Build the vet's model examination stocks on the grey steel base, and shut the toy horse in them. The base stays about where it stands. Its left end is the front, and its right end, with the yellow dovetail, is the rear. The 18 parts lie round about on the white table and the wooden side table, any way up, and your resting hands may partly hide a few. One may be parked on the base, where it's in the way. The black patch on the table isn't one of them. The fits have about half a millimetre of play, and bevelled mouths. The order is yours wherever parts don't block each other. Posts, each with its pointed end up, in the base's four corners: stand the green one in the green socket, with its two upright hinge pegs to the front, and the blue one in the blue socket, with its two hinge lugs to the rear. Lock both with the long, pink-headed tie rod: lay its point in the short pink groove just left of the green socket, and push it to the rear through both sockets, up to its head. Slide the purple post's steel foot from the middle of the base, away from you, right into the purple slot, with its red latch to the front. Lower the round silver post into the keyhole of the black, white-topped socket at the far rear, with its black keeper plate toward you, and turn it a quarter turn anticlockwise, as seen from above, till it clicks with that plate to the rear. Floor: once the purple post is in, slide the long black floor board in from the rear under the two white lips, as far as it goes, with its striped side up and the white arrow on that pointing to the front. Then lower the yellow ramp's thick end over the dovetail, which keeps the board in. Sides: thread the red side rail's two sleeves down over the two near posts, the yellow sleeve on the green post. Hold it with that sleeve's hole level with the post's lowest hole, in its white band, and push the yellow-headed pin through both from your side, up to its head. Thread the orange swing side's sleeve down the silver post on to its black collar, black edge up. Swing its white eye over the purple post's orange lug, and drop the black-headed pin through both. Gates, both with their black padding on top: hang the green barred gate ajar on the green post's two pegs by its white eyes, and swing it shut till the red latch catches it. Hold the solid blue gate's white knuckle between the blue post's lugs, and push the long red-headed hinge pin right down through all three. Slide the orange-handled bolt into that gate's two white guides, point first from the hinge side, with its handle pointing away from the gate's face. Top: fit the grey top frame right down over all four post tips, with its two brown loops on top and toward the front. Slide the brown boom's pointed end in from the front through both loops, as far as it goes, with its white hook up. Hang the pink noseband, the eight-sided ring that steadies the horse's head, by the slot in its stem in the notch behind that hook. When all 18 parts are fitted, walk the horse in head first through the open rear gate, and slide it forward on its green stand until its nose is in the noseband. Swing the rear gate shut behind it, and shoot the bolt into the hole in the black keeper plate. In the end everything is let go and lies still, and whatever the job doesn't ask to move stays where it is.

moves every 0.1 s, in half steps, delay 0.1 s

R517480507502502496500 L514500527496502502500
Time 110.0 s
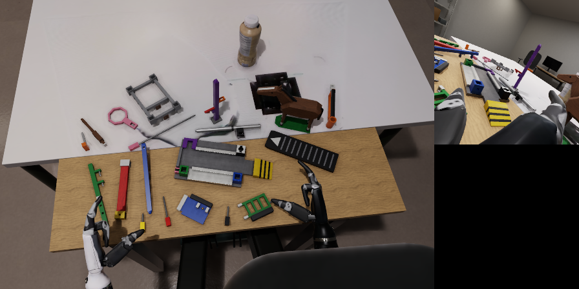C563 R541696319417493555550450571100e575707217 L445679292568479570429459557096e448701191

R537462515505504492500 L530498552490506503500
R547450518507506490500 L541492567492508503500
R549448520507506489500 L545484568492510503500
R549446520509506489500e554492522 L543484570492510503500e485508565
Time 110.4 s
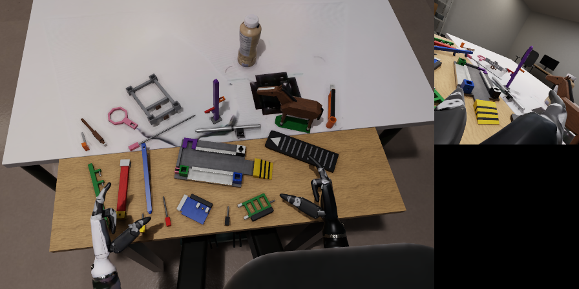C563 R548689321418496557550447568100e579707218 L450680303570487571430463562096e447703198

R549446520509506489500e558492525 L541480567492510503500e483506567
R550450522509506487500 L541480567492510503460
R550450524511506487500 L539476569494508502460
R552452526511508487500 L539476569494508502460
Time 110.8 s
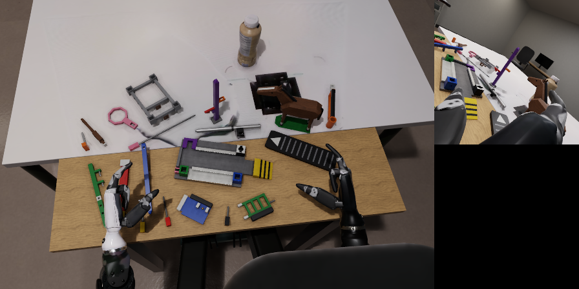C563 R557680325420498561549440563100e588706222 L456678316572492569433467567056e446704211

R552454528511508485500 L535478571490508503476
R554454528511508485500 L532482575486506505491
R554456528511510487500 L530482573488506505500
R552452524511510485500 L532482573484508503500
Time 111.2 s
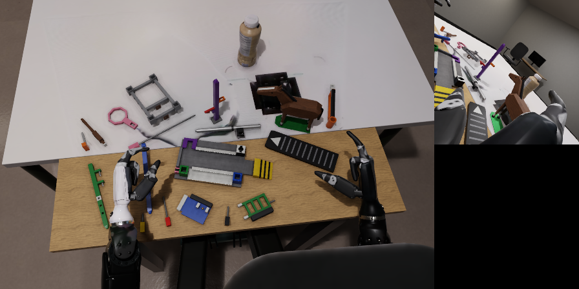C563 R568671330424501565547431555100e595703228 L461676331574502567436475572031e446703227

R551446520513510485500 L530486575480508504500
R549446518513510485500 L529482570482508505500
R547444514513510485500 L533486569484510501500e545484586
R545440510513510483500 L537496569482510499500e590486583
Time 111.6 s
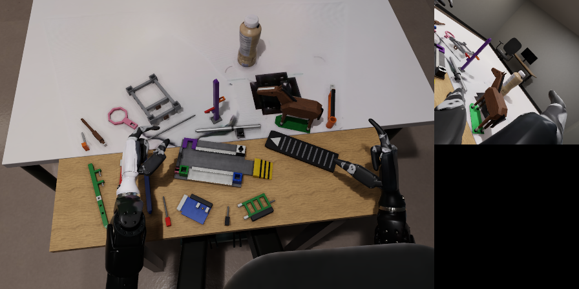C563 R576664333428502569544424548100e601701231 L465676343576513563439482577030e449701240

R544438507515510483500 L543498570483508491500
R542438505513510483500 L551498566487508491500
R542436501513512485500 L549502562488508497500e551470564
R540436499513512485500 L549506560488508499500e547468560
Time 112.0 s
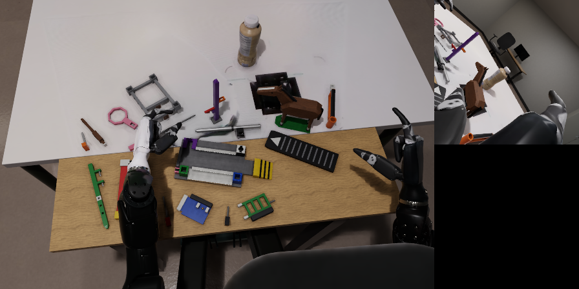C563 R585651333434502575539416538100e608697235 L473680357579519558442495581030e462696255

R538436499513512485500 L560506557490510497500
R536436497513512483500 L560508553492512501500
R535440495513512485500 L553510546494510504500
R522458498509508491500 L536504531498506504500e532476531
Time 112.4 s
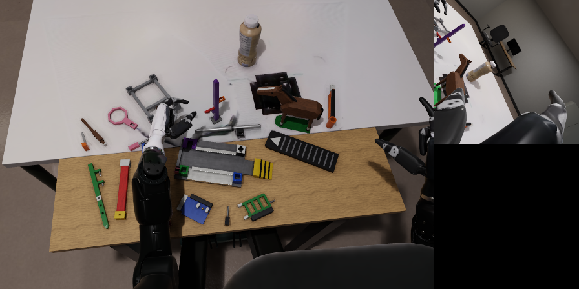C563 R591642332439502579535411529100e612694236 L482683365582523553446500584030e468692262

R510478501504504494500 L534504523498506504500e534480523
R504490502 L536506521496506500500
R504494502 L533506519498506502500
R502494500 L525502516498506502500
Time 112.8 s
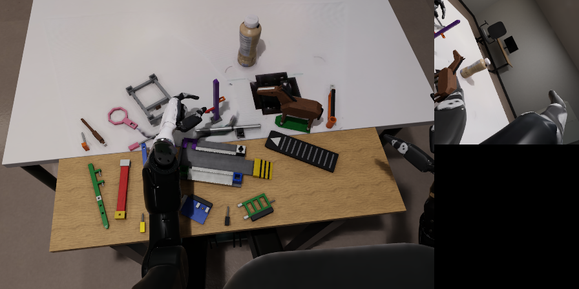C563 R592640332440502580534410528100e614693237 L488686370583526550448502586030e472688267

R502494500 L519502514
R502494502 L517500511e517488513
R502496502 L517500509500504504500e519488512
L517500509
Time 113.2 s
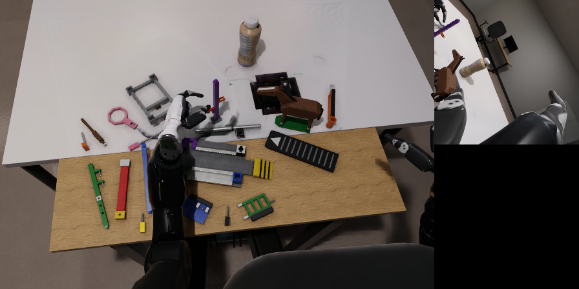C563 R592639333440502580533410527100e614693237 L490687372583528549449502586030e474686269

L517498509
L513500509
L508498505
L504496502
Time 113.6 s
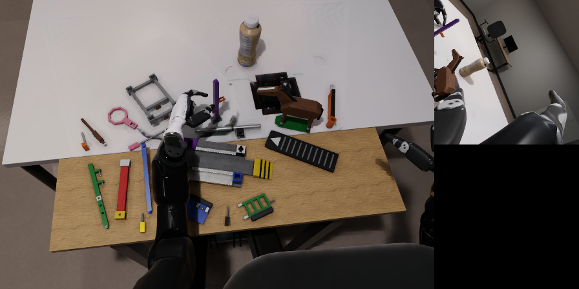C563 R592639333440502580533409527100e614693237 L492688373583528548450502586030e475685270

L502494502
L502494502
L502494502
L502494500
L500496500
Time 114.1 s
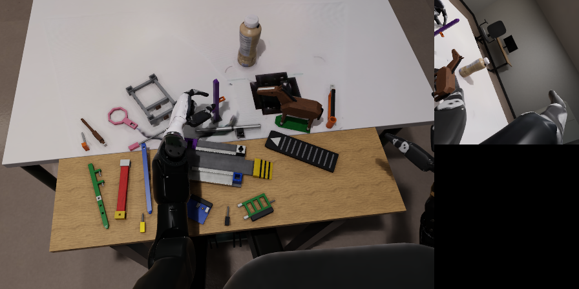C563 R592639333440502580533409527100e614693237 L493688373584528547450502587030e475684271

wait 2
L511504509498502502500
L523510518
L525508518
L525504514
L519502510
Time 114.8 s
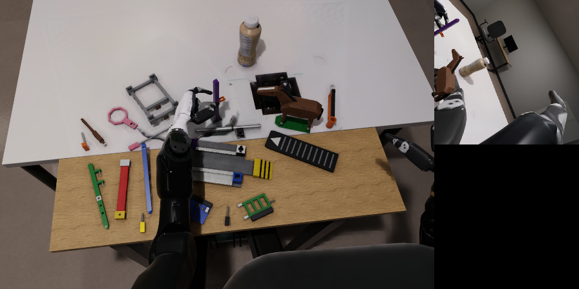C563 R592639333440502580533409527100e614693237 L496689376583529547450502587030e476682272

L515502507
L508500503500500500471
L504500500500500500471
L502502500500500500493
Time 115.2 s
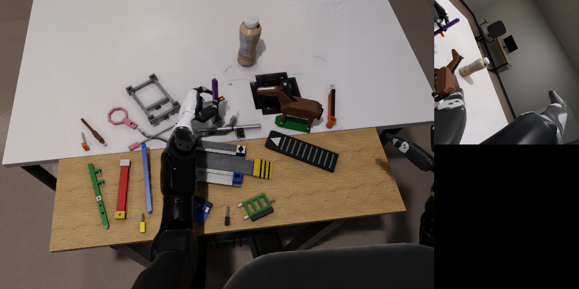C563 R592639333440502580533409527100e614693237 L498689377584529546451502587011e477681273

L500502500500498500493
L502500500500498500493
L502482500
L500462500
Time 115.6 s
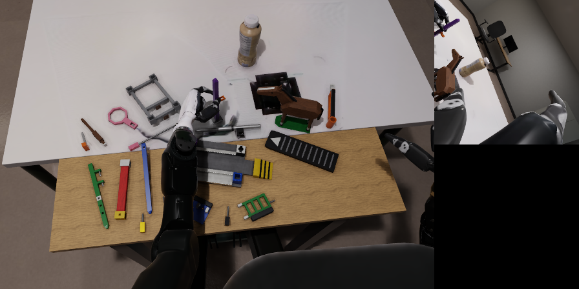C563 R592639333440502580533409527100e614693237 L498689377583529547450503587011e477681274

L500446500
L502440502
L504462500
L502482500
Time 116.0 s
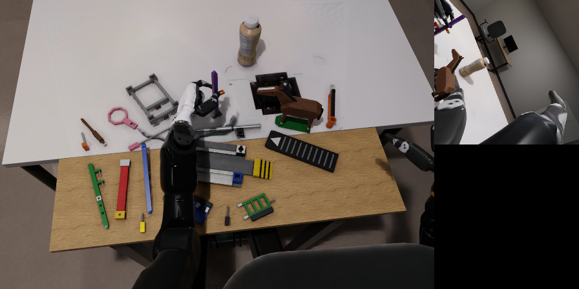C563 R592639333440502580533409527100e614693237 L498680377583529548450502586011e478680274

hold
hold
hold
L502482480506514500493
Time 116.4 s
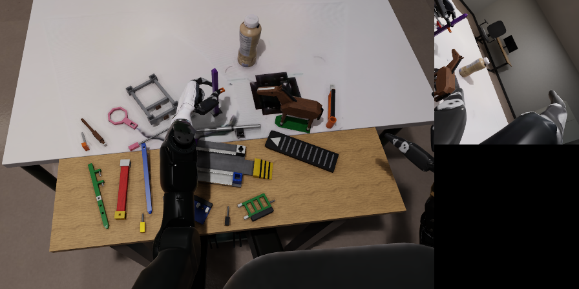C563 R592639333440502580533409527100e614693237 L499679376584529546452502588011e477681274

L501464462512526501493
L481460458516528503493
L463468463514528505493
L449484462508528505493
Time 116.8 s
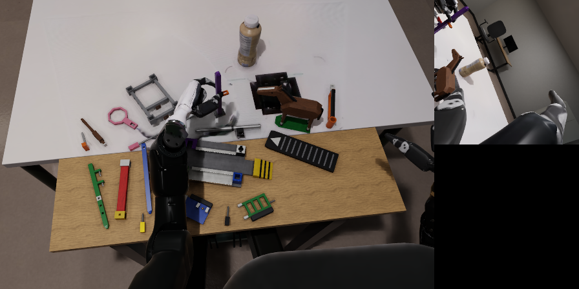C563 R592639333440502580533409527100e614693237 L498672368592526528472495596011e470682273

L439492459506528506493e440504499
L433498455502524506493e442504495
L431498455498520502493
L441500461500516504493
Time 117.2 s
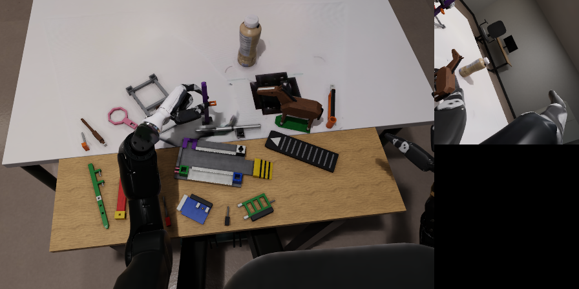C563 R592639333440502580533409527100e614693237 L488672359595528510491494599011e459683272

L445514458498518504493
L454522452496520502493
L455526458496516504493
L470518478496508502493
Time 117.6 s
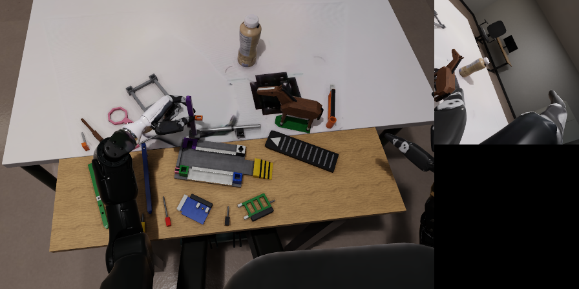C563 R592639333440502580533409527100e614693237 L481674351596530498504496600011e452684270

L483520485496506502493e461502485
L491522483498506500493e461504485
L487532485496506504493
L487528487
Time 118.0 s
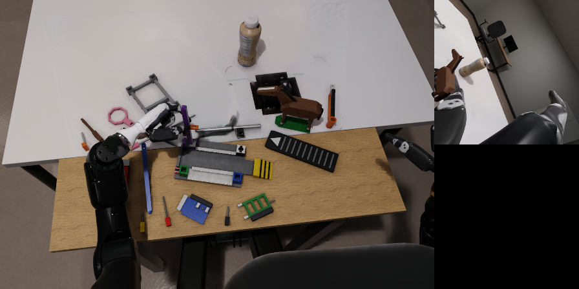C563 R592639333440502580533409527100e614693237 L479678348595530493508498600011e446685268

L491520489498504500493
L495514490
L495514492498504500493e473498492
L495514492e469496492
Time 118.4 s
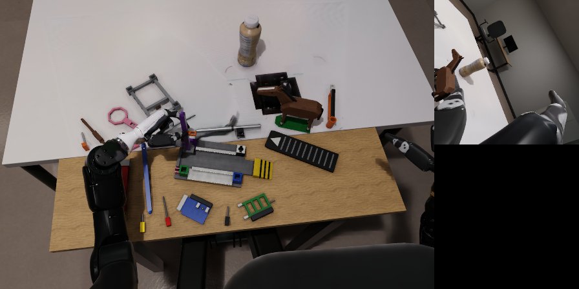C563 R592639333440502580533409527100e614693237 L479681346595528488512500599011e444685267

L489520493498502504493
L490512495
L494504498
L496500500
